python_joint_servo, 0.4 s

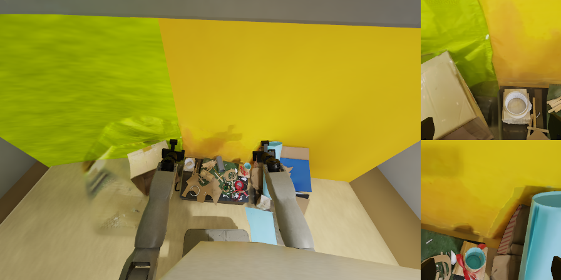R joints 5 -9 1 97 1 -40 -1, 602 -284 521, 79 -9 -61, 1 -99 17, 89. L joints -6 10 0 -97 0 39 -1, 600 296 526, 79 10 -60, -1 -99 -17, 89. Torso joints -310. Base. Camera 157 61 1246, 60 0 -80, 1 -100 1
right.servo_j([0.091, -0.149, 0.015, 1.687, 0.016, -0.690, -0.017])
right.gripper.move(0.089)
left.servo_j([-0.100, 0.168, -0.005, -1.701, 0.008, 0.684, -0.019])
left.gripper.move(0.089)
torso.move(-0.310)
base.move(0.000, 0.000, 0.000)

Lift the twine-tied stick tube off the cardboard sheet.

base.move(0.019, -0.006, 0.000)
